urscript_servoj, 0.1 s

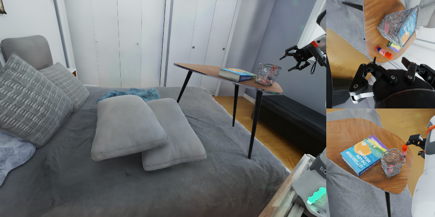R joints -47 21 -23 -95 56 114 -28, 582 410 123, -10 68 -72, -41 63 65, 88. Camera -651 74 271, 57 69 -45, 79 -60 8
servoj([-0.8226, 0.3620, -0.4050, -1.6536, 0.9694, 1.9826, -0.4970])
rq_move(0)

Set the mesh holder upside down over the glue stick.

servoj([-0.7927, 0.3370, -0.4331, -1.7027, 0.9698, 1.9991, -0.1720])
